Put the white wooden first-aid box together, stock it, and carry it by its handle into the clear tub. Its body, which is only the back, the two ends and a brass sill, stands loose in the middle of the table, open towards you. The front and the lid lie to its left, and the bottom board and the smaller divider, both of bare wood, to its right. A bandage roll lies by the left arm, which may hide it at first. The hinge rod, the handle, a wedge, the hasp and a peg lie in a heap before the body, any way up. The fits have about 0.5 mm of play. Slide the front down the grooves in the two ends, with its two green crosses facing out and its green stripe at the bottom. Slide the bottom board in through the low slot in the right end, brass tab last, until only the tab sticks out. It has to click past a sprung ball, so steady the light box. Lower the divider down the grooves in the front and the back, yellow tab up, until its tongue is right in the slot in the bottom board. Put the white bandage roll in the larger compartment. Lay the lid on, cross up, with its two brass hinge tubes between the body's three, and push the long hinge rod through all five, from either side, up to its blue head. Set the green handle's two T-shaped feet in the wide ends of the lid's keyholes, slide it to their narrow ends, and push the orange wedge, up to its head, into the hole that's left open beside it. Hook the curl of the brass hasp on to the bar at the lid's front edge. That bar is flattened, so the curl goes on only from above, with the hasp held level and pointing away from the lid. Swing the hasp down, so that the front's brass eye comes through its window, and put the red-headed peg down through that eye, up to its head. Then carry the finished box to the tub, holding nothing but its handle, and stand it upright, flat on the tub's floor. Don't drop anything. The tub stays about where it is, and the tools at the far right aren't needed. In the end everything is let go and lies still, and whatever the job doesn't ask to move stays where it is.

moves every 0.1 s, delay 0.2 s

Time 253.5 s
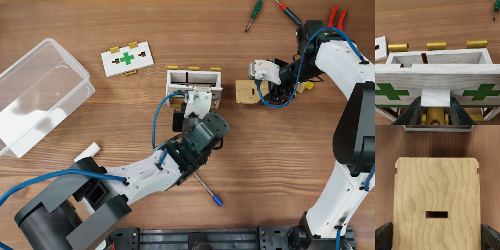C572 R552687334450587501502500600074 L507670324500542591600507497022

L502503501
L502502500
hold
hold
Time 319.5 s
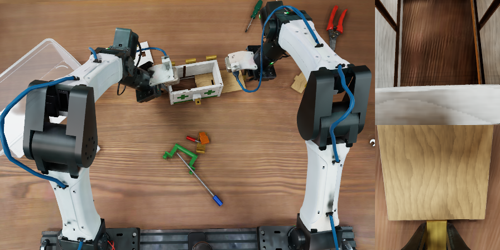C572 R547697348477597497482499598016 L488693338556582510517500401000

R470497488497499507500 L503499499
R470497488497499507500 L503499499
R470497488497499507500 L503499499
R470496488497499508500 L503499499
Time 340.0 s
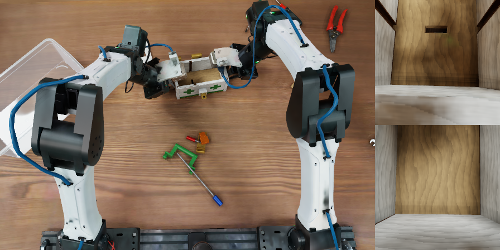C572 R530695347454589492480499598016 L493694341556582513521501402000

R500499482499500496500 L505496485
R500499481499500496500 L505496483
R501499483499500495500 L505496485
R501500483499500495500 L506496485
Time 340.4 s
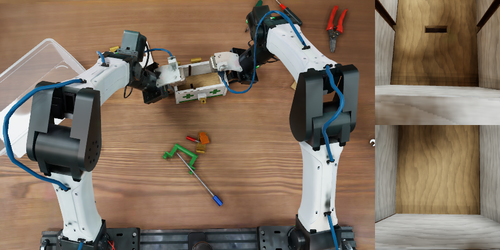C572 R530695344453588491480499598016 L492694338556582513521501402000

R501500483500500495500 L506496485
R501500482500500495500 L506497484
R501499485499500495500 L506496487
R501499488499500495500 L506496490
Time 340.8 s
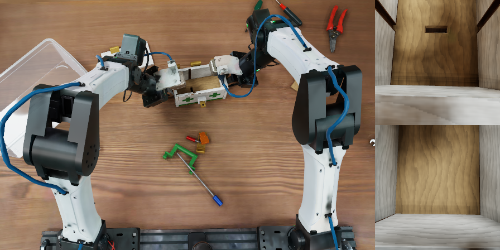C572 R530695341453588491480499598016 L492694335556582513521502402000

R501499490500500495500 L506496491
R501499491500500495500 L506496491
R501499490500500495500 L506496491
R502499491500500495500 L506496493
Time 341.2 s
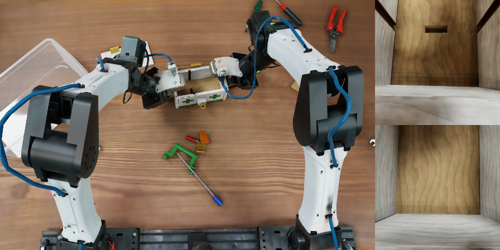C572 R529695341453588491480499598016 L492694334555582513521502402000

R502499491500500495500 L507496495
R502499494500500495500 L506496497
R501499494500500495500 L506496498
R501499495501500495500 L506496498
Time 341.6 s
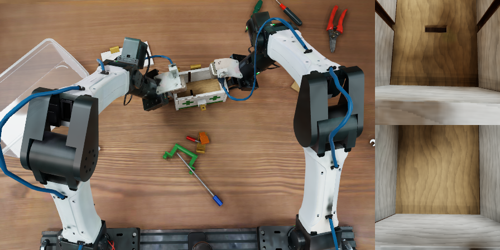C572 R530695340453588490480500598016 L492694333554583513521502402000

R502499495501500495500 L506496498
R502499495500500495500 L506496498
R501499495500500495500 L506496498
R501499495501500495500 L506496498
R502500496500500496500 L506496498
R501500496500500496500 L506496498
R501500496500500496500 L506496498
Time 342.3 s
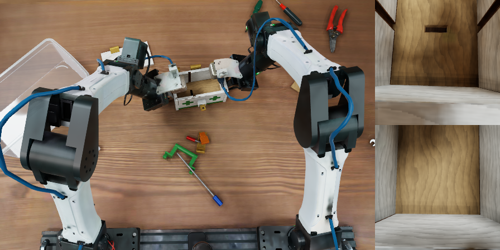C572 R530695340454588491480500598016 L492694333554583513522502402000

R501500497501500496500 L506496498
R501500497500500496500 L506496498
R501500496500500496521 L502495498
R501500497501499497521 L498494498500500497500
R503497498501500497511 L492491497
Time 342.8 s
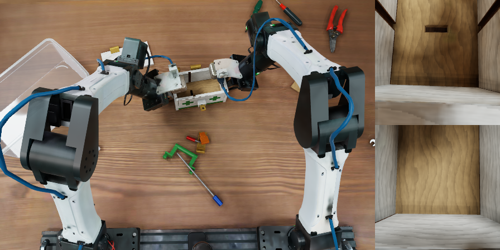C572 R530695339455589491480500598024 L492694333554583513522502402000

R505494498 L486488497
R507487499 L481486496500500498500
R510480500 L478484498
R519472505503503498500 L470484493502496501500
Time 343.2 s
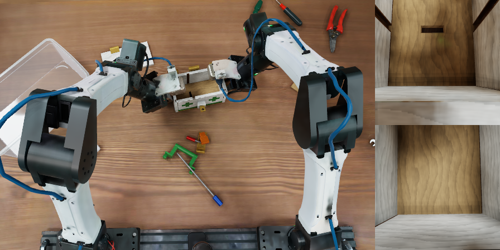C572 R528694338454588489479502598035 L491693330555583510522498402000

R527466510505505498500 L461484488502492505500
R528472514506505496500 L463489491501492506500
R539481516507508496500 L455494491500489509500
R551490515507511497500 L448500486498487511500
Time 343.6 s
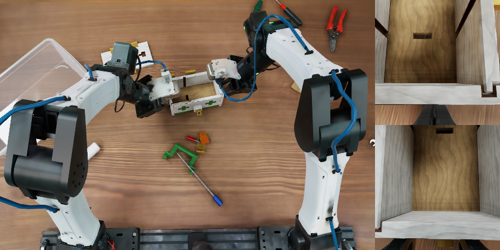C572 R526686335449585486479503598035 L488687325557582511522498403000

R561495512506514497500 L441500480496485513500
R557501510504512495500 L449500489498487513500
R557506507503512495500 L449500489498487514540
R559509505504513496500 L446501483496486514540
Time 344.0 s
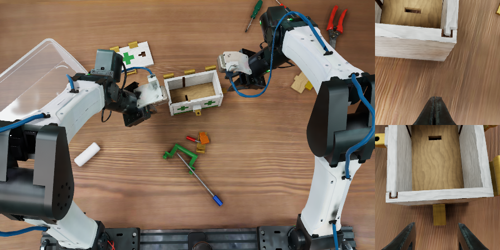C572 R532681337441581493487499599035 L479684318553584513530496405000

R567509503503516497500 L439500478495484515536
R560507504503514495500 L448501487497486514516
R558507504503513496500 L449501486497487514507
R558509502503514497500 L447502480496486515500
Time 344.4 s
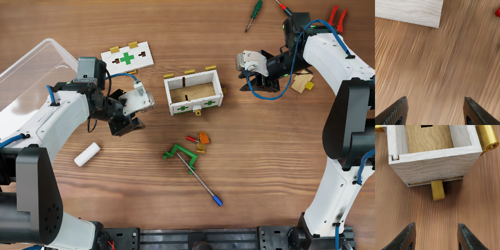C572 R542681338434575502499497600035 L470682312546587515539495408054

R565510501502516498500 L441500475495484515500
R558510500501514495500 L450501482496487514500
R556509500501513495513 L450501482496487514500
R557509499501514496513 L447502476494487515500
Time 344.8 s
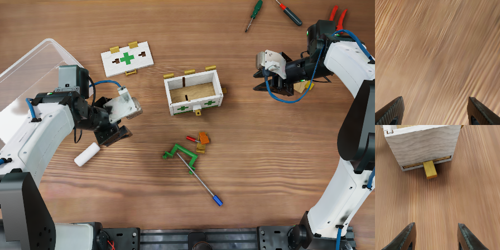C572 R552681338429569511511496599035 L460680306539590517548496413054

R564510498501516498506 L441499471494485516500
R557511497501514496500 L450500479496489514500
R556511497501514496500 L451501478495490514500
R558511496500515498500 L449501473493489514500
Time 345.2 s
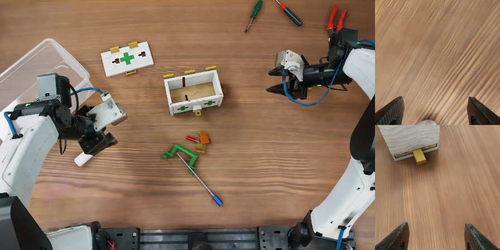C572 R561680339425563520523496597047 L451678300531593519558497419054

R563511495500516499500 L446500469493489515500
R568514494499518500500 L451500474494491515500
R567517492498518501500 L458502477494493513500
R561521491497517500500 L464503479494494512500
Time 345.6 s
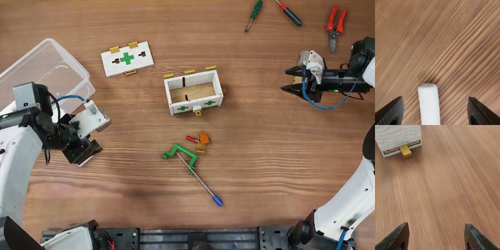C572 R572678340423555532535494593047 L441676294524595519566498425054

R556525490495516500500 L470504483494495510500
R549529488493514500500 L475504486495497509500
R545531488492513500500 L478505487495497508500
R542531488491512499500 L478505488495497508500
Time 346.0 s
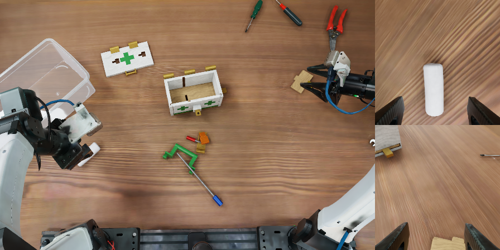C572 R584675341423546545547493588047 L438675292520596519568500427054

R539530488490511498500 L479505488495497508500
R535530489490510497500 L479505488495497508500
R534530489490509496500 L483504490495498507500
R534530490490509496500 L488503493496499505500
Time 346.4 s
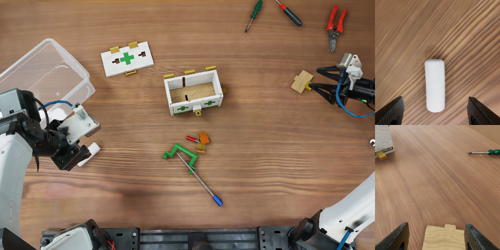C572 R589675341423541550552495585047 L435676291518597517569500428054

R536530490491509496500 L492502496498499503500
R537529490491510495500 L495501499
R536528491491509495500 L498501500
R532527491490508494500
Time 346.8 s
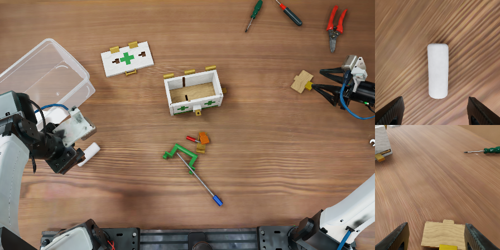C572 R592676341423538552555497583047 L432676289513598515570501428054

R529528491490507493500
R528527492490507492500
R528527492490507492500
R527527491490506492500
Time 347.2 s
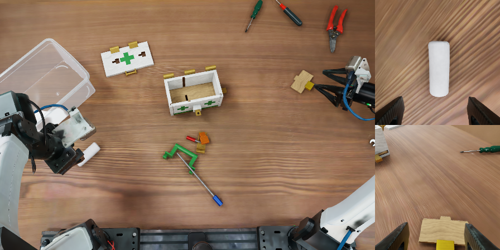C572 R593676341424537553556498583047 L432677289513598515570502428054

R527527491491506492500
R524526492491505492500
R516522494492503492500
R510516497494501492500
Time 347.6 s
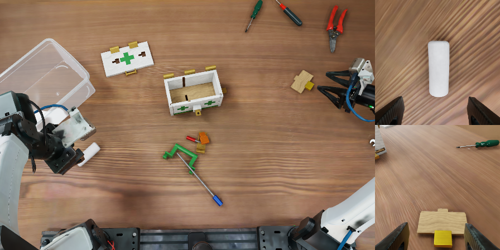C572 R597679339426539555560501580047 L432677288513598514570501428054

R506511499496500493500
R505508499497500495500
R503505499498500497500
R501503499
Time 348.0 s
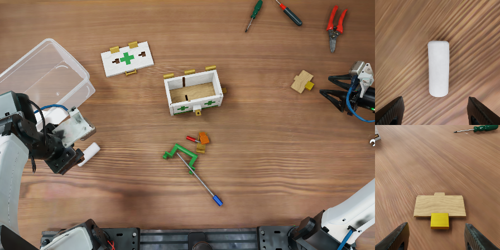C572 R599682339429545554560501580047 L432677288513598514570501428054

hold
hold
hold
hold
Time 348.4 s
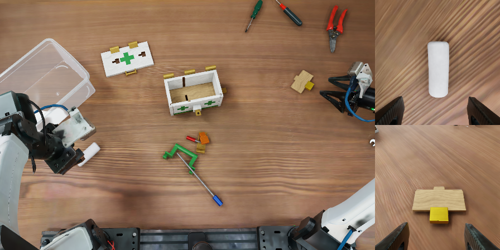C572 R600683339430547553560501580047 L432677289513598514570501428054

R497502502 L501503501
R494505504 L503507501
R489511506 L504517501
R483518506498499503500 L506526501
R477524505496499505500 L508531499
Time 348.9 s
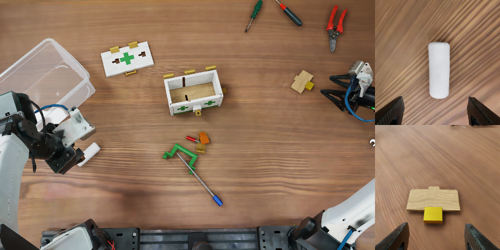C572 R602683341432547556561495579047 L432678289513598516570502429054

R473526504495499506500 L510532499
R475522502495499506500 L509527499
R478517500495499506500 L509523498
R482512498496499505500 L507516498
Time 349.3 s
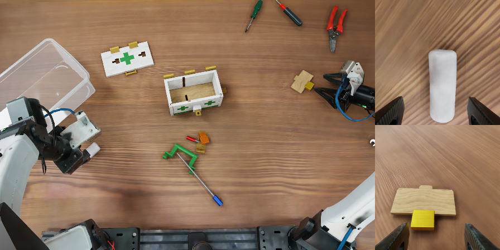C572 R598690345431546556561495579047 L433688290513598515570502429054

R484509497496499504500 L506511498
R485506496496499504500 L505506498
R486505495497499504500 L504504499
R486506495497499503500 L504503499
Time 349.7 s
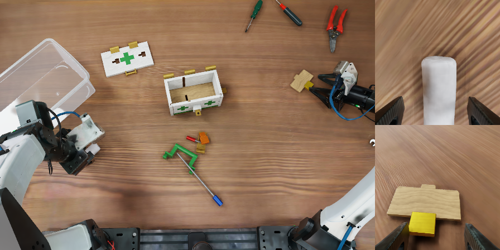C572 R597692346431546556562496579047 L434692290514598515571501429054

R486505494497498503500 L504503499
R487504495497498503500 L504503499
R490503496498498502500 L503502498
R493502497 L502502499
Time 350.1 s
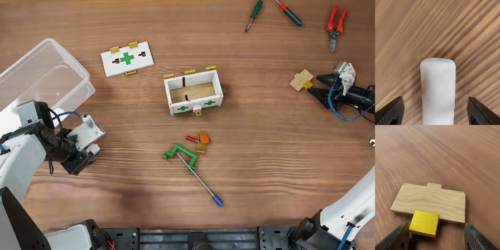C572 R595693345431546555561498579047 L434692290514598515570501429054

R496501497 L500501500
R498500499500500501495 L500500500500500501495
R499499499500500501495 L499500499499500501495
R500499500500500501492 L499500499500500501492
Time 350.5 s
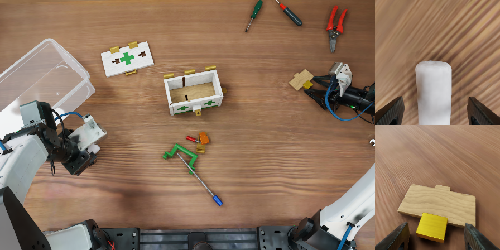C572 R593693344430546554561499580046 L435692290514598514570500429053

R500498501500500501492 L499500499500500501492
R500499501500500500492 L499500499500500501492
R501499501501500500492 L499499500500500501492
R501499501501500500492 L499499501500500500492
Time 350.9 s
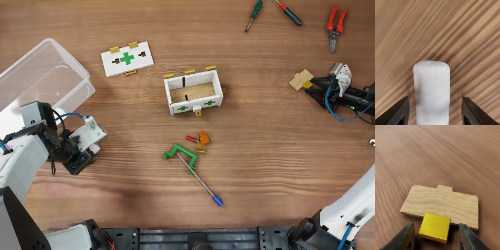C572 R593693344429546554561500580035 L435693290514598514570500429042

R501499501500500500492 L499499501500500500492
R501500501500500500492 L499499501500500500492
R501499501500500499492 L499499501500500500492
R501499501500500499492 L499499501500500500492
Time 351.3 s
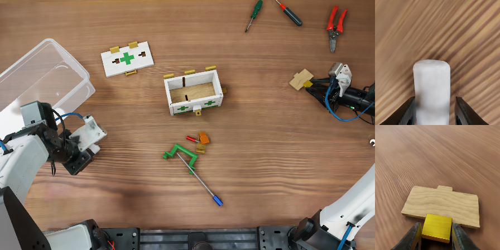C572 R593693344429546554561500580025 L435693290513598514570500429029

R501500501500500499495 L500499501500500500492
R501500501500500499495 L500499501500500500492
R501500501500500499506 L499499501500500500492
L499499502501500500492
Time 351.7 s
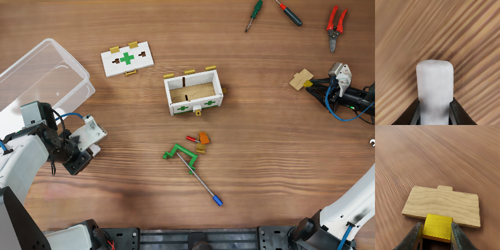C572 R593693344429546554561500580024 L435693290513598514570500429020

L499499502501500500495
L500499501500500500495
R501496501 L500495501500500500506
R501491501 L499491502
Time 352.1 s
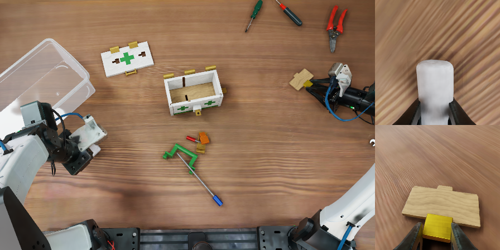C572 R593693344429546554561500580024 L435693290513598514570500429020

R501485502 L499486503
R501480502 L498481506503500501500
R498475503500503499500 L503480512504503501500
R494469503499505499500 L509480518504506501500
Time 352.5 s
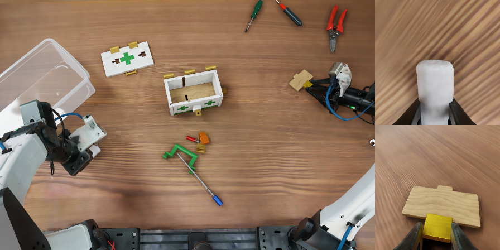C572 R593693343428546552560504580024 L435691288514598511570498429020

R487465502495509500500 L519481525503511501500
R483465500491512502500 L525482530503513501500
R483471498489512503500 L523486528502512500500
R484475497488513504500 L523488526501512500500
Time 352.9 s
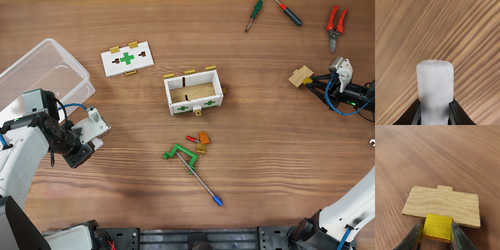C572 R589686345432548554565506576024 L441684296515598513562501421020

R485478496487514504500 L525487527500513500500
R485478496487515503500 L528485530501514500500
R484476497487515503500 L528485531501515500500
R485476498488516503500 L528485530501515500500
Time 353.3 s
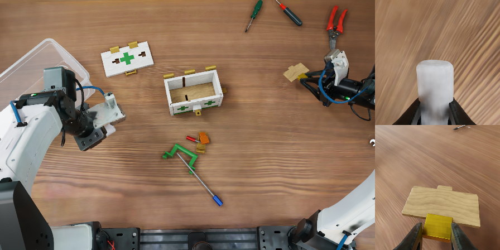C572 R583680344436553555572518567024 L449680304516598510549501413020

R485478498488516503500 L528486530501516500500
R484479497487517503500 L528485530502517500500
R484479496487517503500 L529485530502517500500
R487482496488516502500 L524488525502515499500
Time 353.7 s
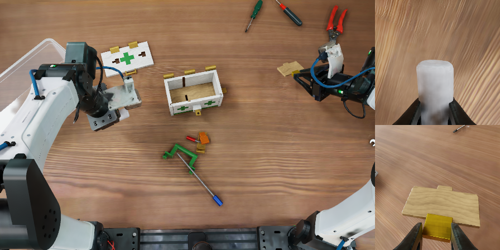C572 R577675345441559555579529554024 L459675314517598507536500407020

R485482495487517503500 L520491521502513499500
R482481494484519503500 L517493516501511499500
R478479495483521504500 L513495511501509499500
R479475498484522503500 L508497506501506499500
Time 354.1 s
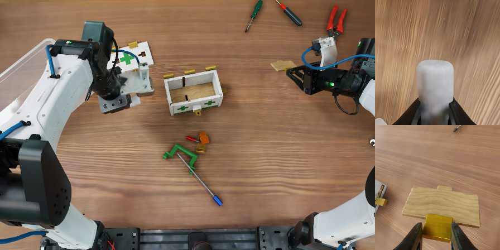C572 R570671344446566552584539538024 L465672321518598506524501403020

R482472502486524503500 L504499502500504499500
R483469505487524502500 L504500502500503499500
R483469505487524502500 L504500502500503499500
R483470506488524502500 L504500502
